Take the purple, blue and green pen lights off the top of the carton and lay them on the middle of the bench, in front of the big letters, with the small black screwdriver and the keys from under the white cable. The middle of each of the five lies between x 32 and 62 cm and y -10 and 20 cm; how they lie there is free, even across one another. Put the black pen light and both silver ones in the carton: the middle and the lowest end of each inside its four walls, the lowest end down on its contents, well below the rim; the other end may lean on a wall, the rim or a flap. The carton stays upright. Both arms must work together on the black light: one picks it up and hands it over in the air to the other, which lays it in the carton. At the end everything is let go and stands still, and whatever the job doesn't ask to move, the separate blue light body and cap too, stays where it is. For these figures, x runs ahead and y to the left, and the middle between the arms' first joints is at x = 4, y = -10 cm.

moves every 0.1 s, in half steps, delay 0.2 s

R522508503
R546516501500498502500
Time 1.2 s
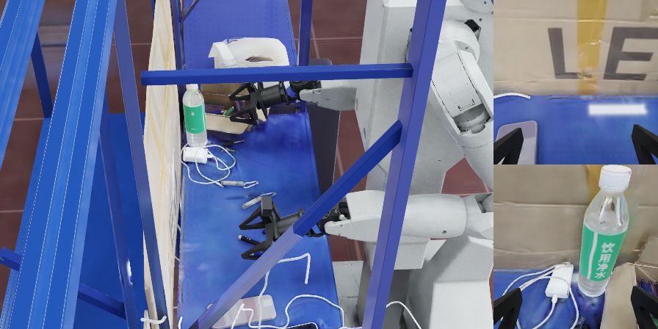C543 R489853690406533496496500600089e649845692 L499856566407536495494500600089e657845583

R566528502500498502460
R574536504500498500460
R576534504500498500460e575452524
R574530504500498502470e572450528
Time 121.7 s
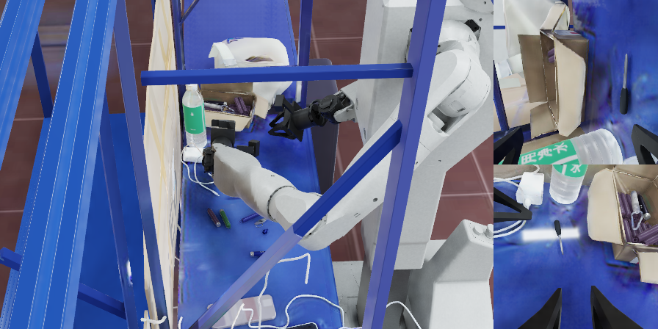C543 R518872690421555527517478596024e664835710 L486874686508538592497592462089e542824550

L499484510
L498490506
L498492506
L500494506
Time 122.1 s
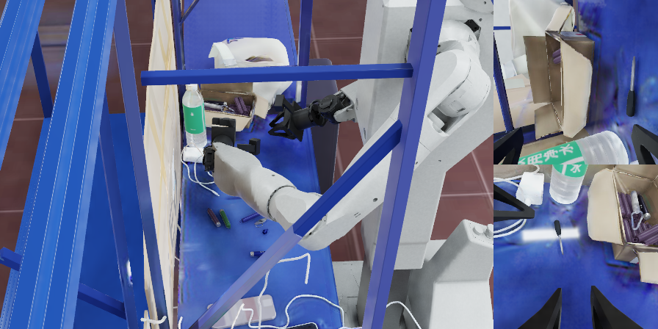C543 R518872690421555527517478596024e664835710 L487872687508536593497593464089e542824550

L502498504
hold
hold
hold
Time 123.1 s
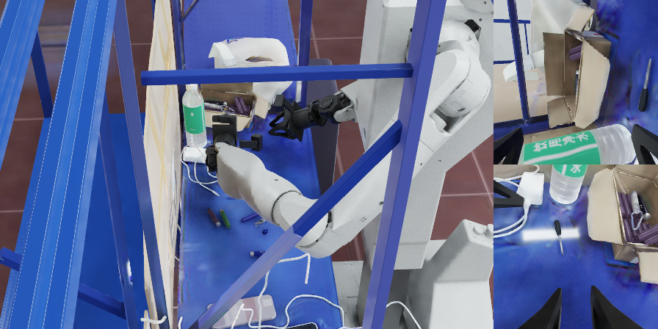C543 R518872690421555527517478596024e663835710 L488865681505531595504595469089e546823543

R484506501496498498500 L516490425507484486500
R466514502490496493500 L517492423507482484500
R450520505486494493500 L517498421507480480500
R438514504486494495500 L519500421509480480500
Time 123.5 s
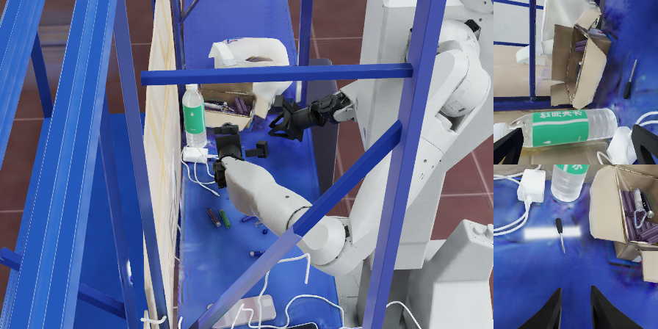C543 R517874690422558525515479597024e662836710 L490861668498525597516596475089e554822529

R438518504486494493500 L519502423509478480500
R438520502484494493500 L519504423509476477500
R438518504484494493500 L519506423511474477500
R440518505486494493500e434524526 L519506423511474477500e573494452
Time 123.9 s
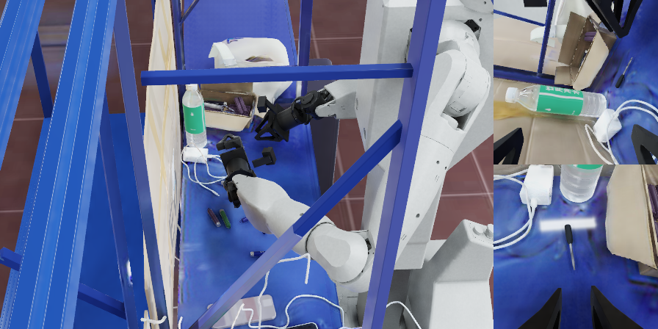C543 R506879691425564515510489599024e652841710 L493859654486519597532594486089e565821518

R450512505490494495500e442516531 L520508425511474475460e573494454
R457508510494494498500 L524510429513474475460
R476504505 L526512431511476475463
R490502501 L524510431511476475484
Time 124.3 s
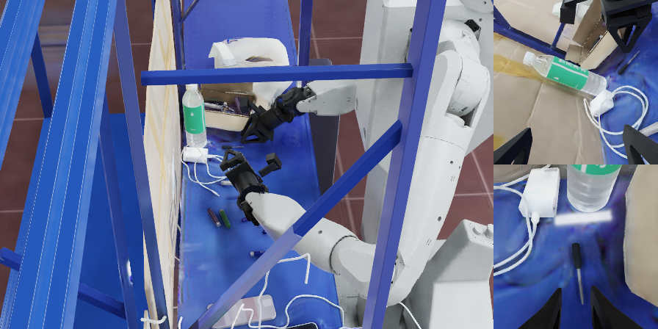C543 R496882691427568505506499600024e642846713 L494857640470512595548587504064e578819509

Re493496524 L518504429511474477500
Re492496530 L516504429511474477500
L518506431511476477500
L522506433511476475500
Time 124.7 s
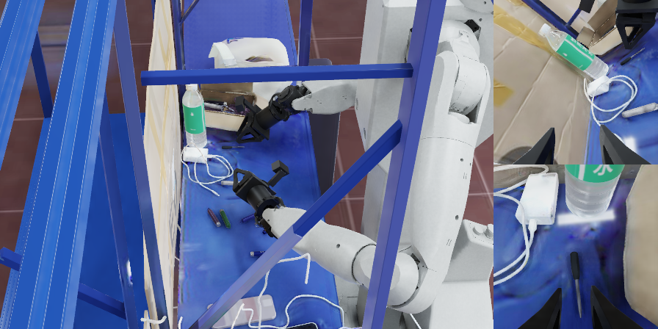C543 R494883692428569504505500600024e639846715 L497857627455509589560576523037e588815501

L520506433511474475500
Re492494528 L520504433511474477500e554470471
Re490494531 L520504433511476477500e552470473
L526508433511476475500
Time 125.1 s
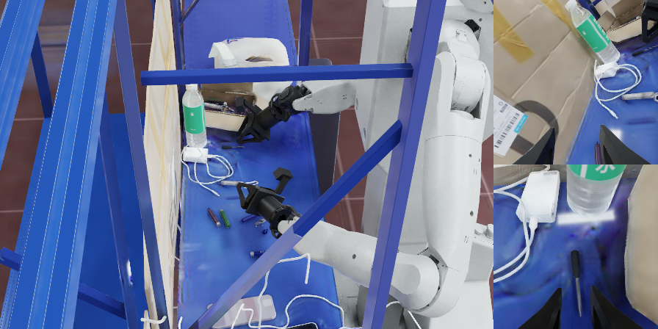C543 R494883692428569504505500600024e638846718 L500857615441510580566562542037e597809495

L528510434511476475500
L522506431511476475500
Re492494528 L518502429511476477500
Re490492531 L518500429511474477500
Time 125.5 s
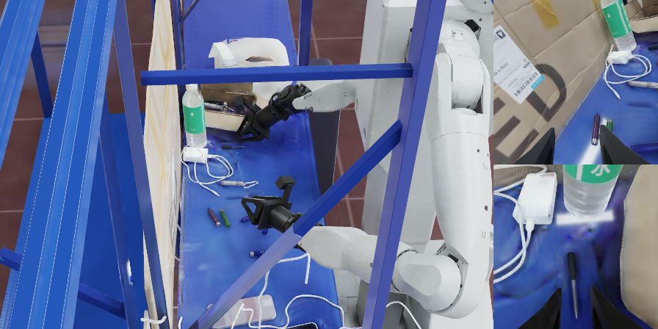C543 R494883693428569504505499600024e637845721 L502857603430513570567547557037e604804490

L520500429511476477500
R500498504 L524502437509480479500
L515502453505486486500
Re490494527 L510500463505490490500
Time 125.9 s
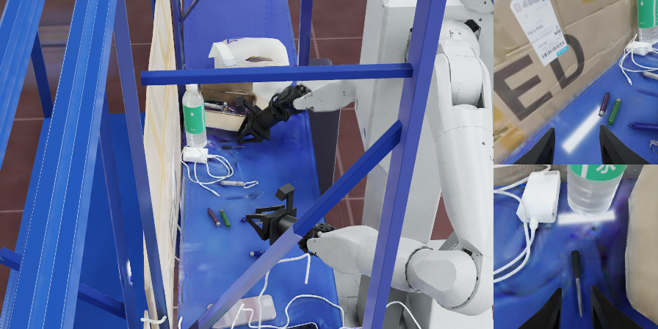C543 R494883692428569504505499600024e636844724 L505857588420521557560528575037e610793485

Re488492531 L510498469507490490500
L510498471506490492500
L508498472504492494500
L507500478502494494500
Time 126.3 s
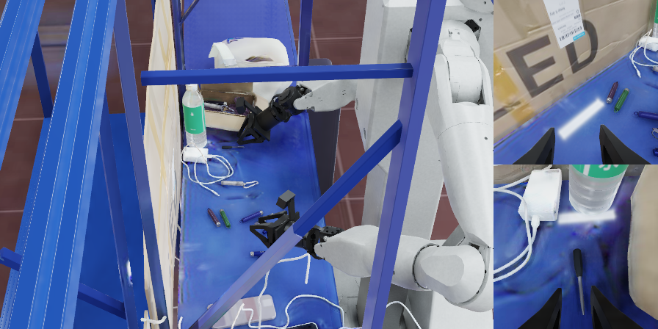C543 R495883691428569503504500600024e636843727 L507857582418525551556521580037e612788482

L505498486
Re489492525 L505498486500496496500
Re488492527 L505500484502496496500
L505500482502496496500
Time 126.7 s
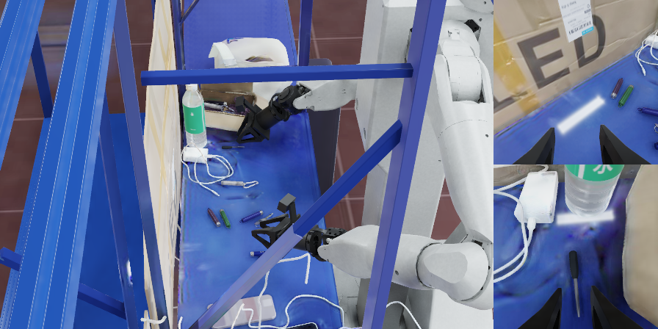C543 R494883692428569504505500600024e635843728 L508857578416527548553516583037e613784481

L505500482502494496500
L505500488
L504498496
hold
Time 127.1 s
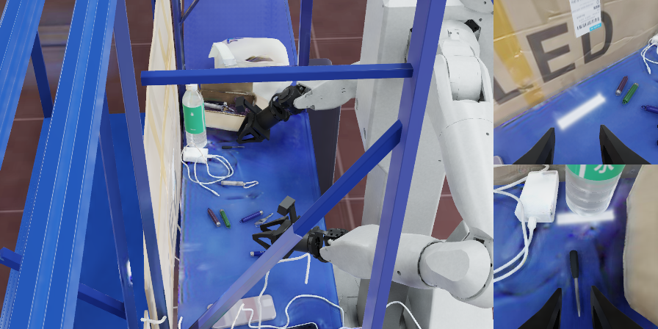C543 R494883692428569504505499600024e634842731 L508857575415529545550514586037e613782480

hold
hold
hold
hold
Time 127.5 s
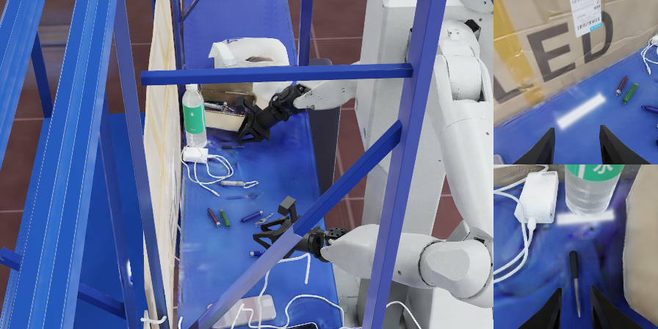C543 R494883692428569504505499600024e634842731 L509857575415529545550514586037e613782480

hold
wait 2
R484516499
R472528498500498500500
R476522501
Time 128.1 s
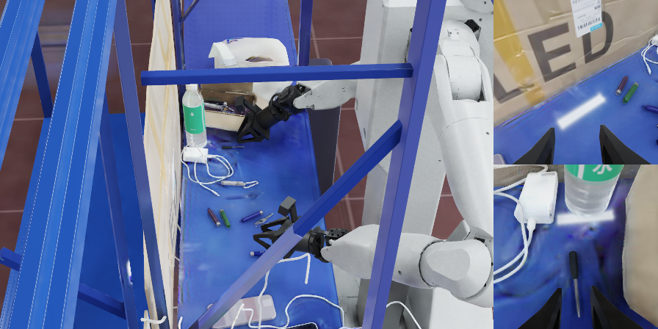C543 R494883692428569504505499600024e633842731 L509857574415529545550514586037e613782480

R478516503
R480516501
R480522499e473502510
R482516499e477500513
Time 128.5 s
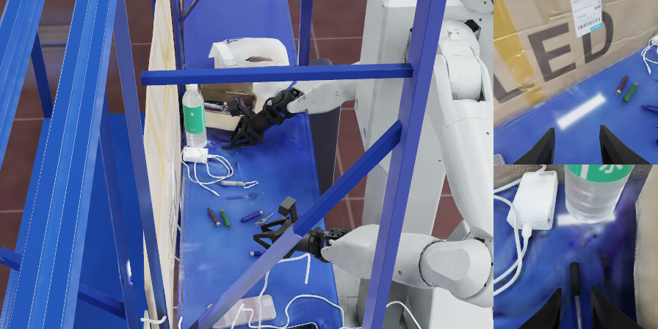C543 R489887692428569504505500600024e629844731 L509856574415529545550514586037e613782480

R486510503
R488510503
R488510501
R488512503
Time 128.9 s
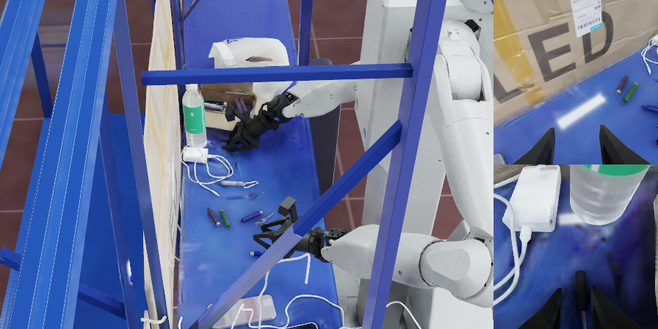C543 R487891691428569503504500600024e625844732 L509856574415529545550514586037e613782480

R490514503
R496512502
R502512500
R504512500500498496476
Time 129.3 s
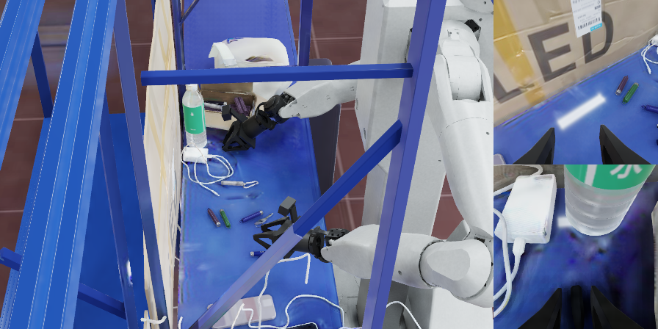C543 R484891692427568504505500600024e623845732 L509856574415529545550514586037e613782480

R504512500500498496476
R504512508502502496490
R506512508502502498492
R506512506502500496492
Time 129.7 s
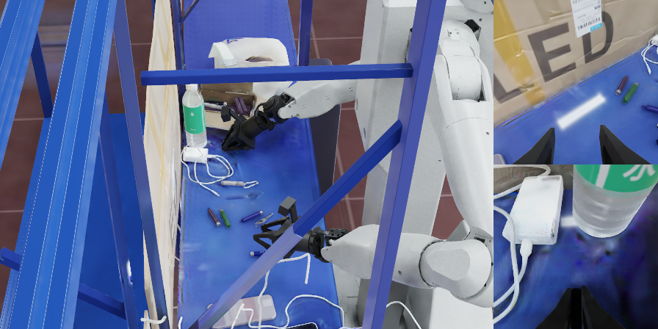C543 R483891691427568502503501600009e623845732 L509857574415529545550514586037e613782480

R506512506502500496492
R504510506
R504510506
R504510506
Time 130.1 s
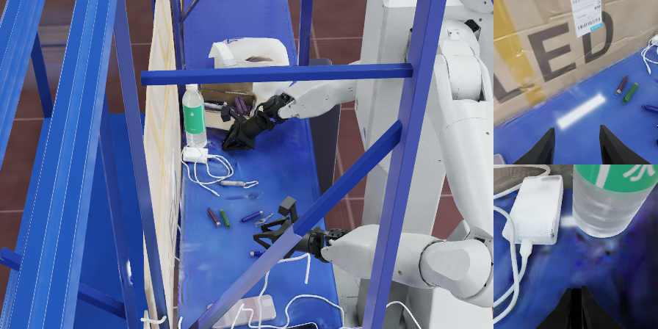C543 R483891691427568502503501600009e623845732 L509856574415529545550514586037e613782480

R504510506
R506512506
R506510506
R504510506
R504510506
R512486503502500502492
R520462501502502504492
R533440484499498510492
R540430468499494516492
R546448459499490518492
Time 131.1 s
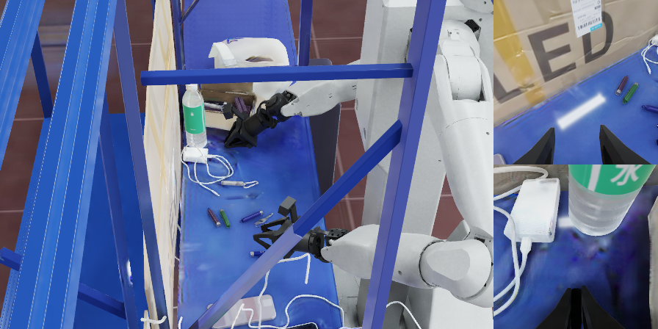C543 R486887691426567503504500600008e625844733 L509856574415529545550514586037e613782480

R551468453499488518492
R551482445499484516492
R549486443499484514492
R542488438500482508492
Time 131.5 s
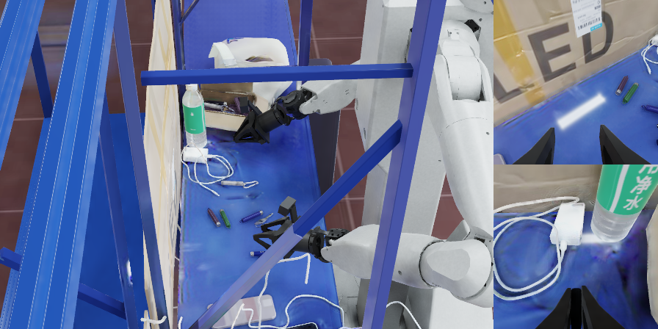C543 R494877683418557498498500600009e633840736 L509856574415529545550514586037e613782480

R536492436500480504492
R530496436502478500492
R526500435502478496492
R524500433502476496492
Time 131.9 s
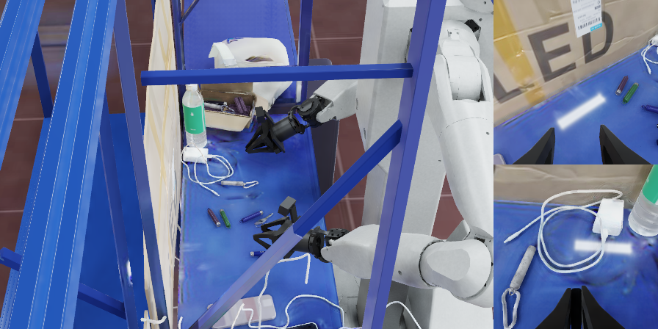C543 R502876671416553487485499599009e636837739 L509856574415529545550514586037e613782480

R520496433502476496492
R520496433502478496492e484508495
R520496433502478496492e485510489
R522498431500478496492
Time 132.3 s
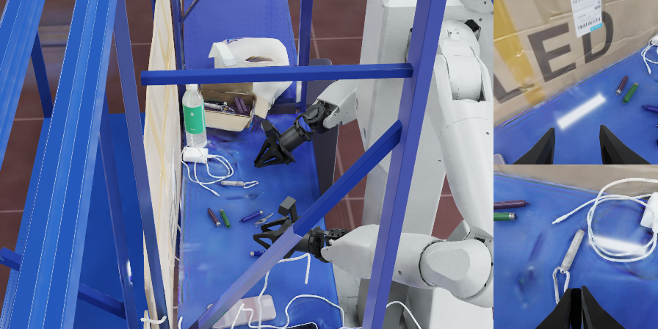C543 R508878657422557475468498595009e633838740 L509856574415529545550514586037e613782480

R522498429500476496492
R520498431502478496492
R518498433502478496492
R518500433500478496492
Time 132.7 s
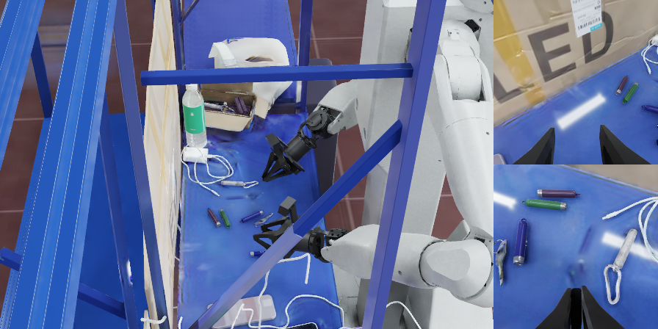C543 R514879643430561464453498588009e629839739 L509856574415529545550514586037e613782480

R520500431500478496492
R518508435502482496492
R513512443502486496492
R506506462500492498492
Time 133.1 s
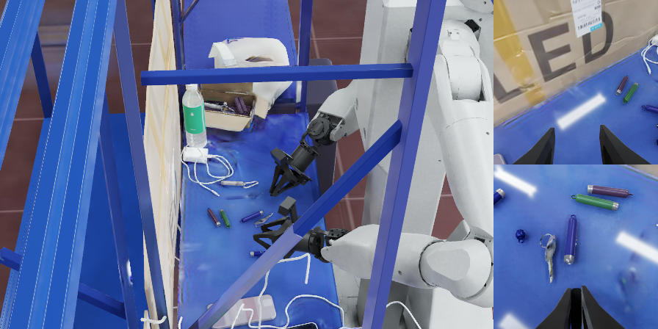C543 R519881630439565455440499580009e623842738 L509856574415529545550514586037e613782480

R504508472500494498492
R507516474
R503516476500498498492
R507510476e484506495
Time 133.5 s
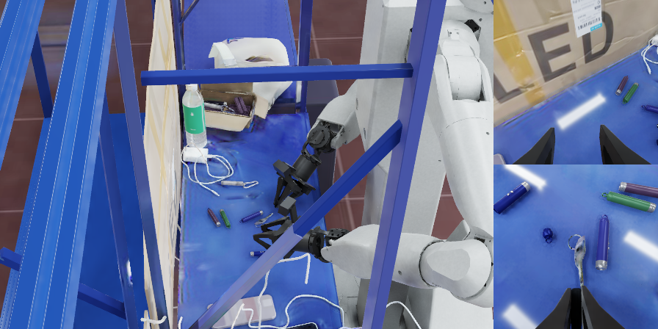C543 R522885624443567452435499576009e620844734 L509856574415529545550514586037e613782480

R503506482500498500492e482504499
R497504488
R496506492
R501508490500500498492
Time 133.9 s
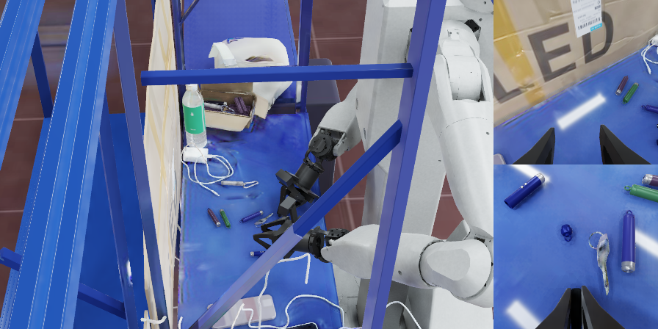C543 R524888619445568451434500575009e618845732 L509856574415529545550514586037e613782480

R501508490
R501504488
R501498490500500500516e488502501
R500496492500500500516e490500503
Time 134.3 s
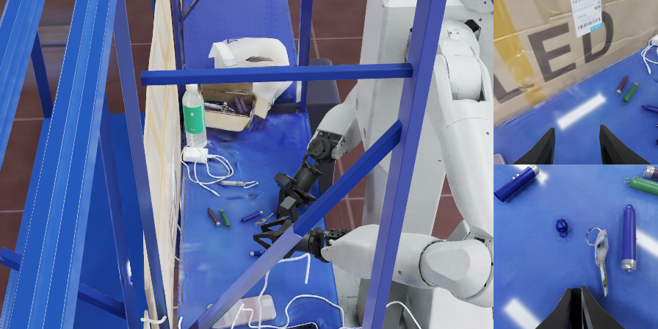C543 R523891619445569453434500575009e617846732 L509856574415529545550514586037e613782480

R498496494498498500513
R500498498
hold
hold
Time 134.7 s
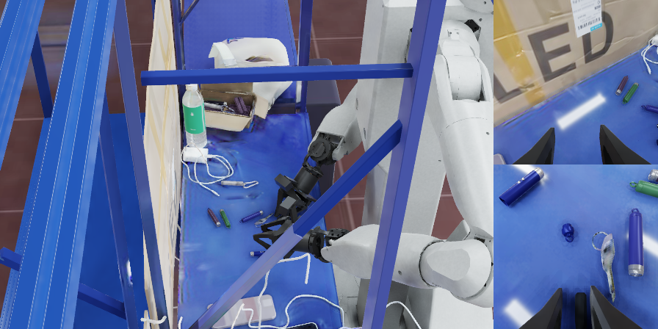C543 R524890617445569452434500575023e616846731 L509856574415529545550514586037e613782480

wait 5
R504478508498500502500
R507456514
R496448536496510504500
R487458549492518504500
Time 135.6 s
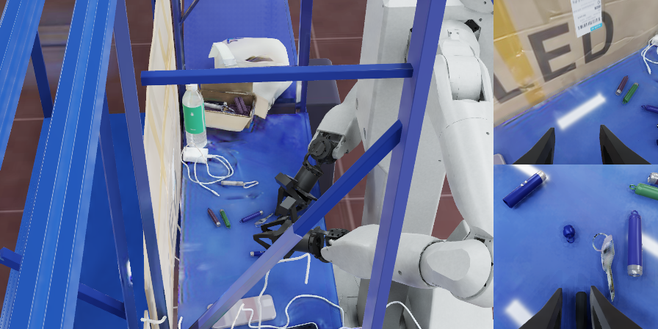C543 R524888618445568451434500575023e617845733 L509856574415529545550514586037e613782480

R479482555490524499500
R475502555492526496500e528492506
R469508552492528498508e526496496
R467506550490526497508
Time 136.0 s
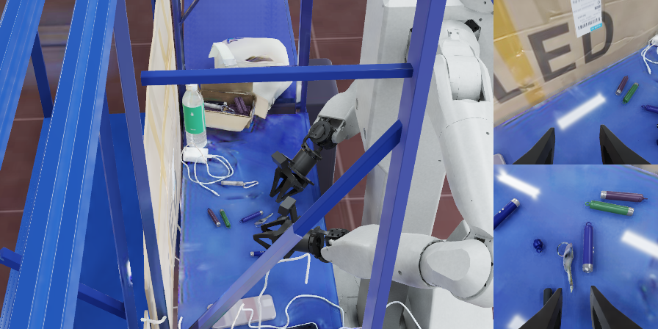C543 R519880628438564456445504583023e622843736 L509856574415529545550514586037e613782480

R465508554490528497500
R469508548490528497500
R469508546490528497500
R471508542490526495500
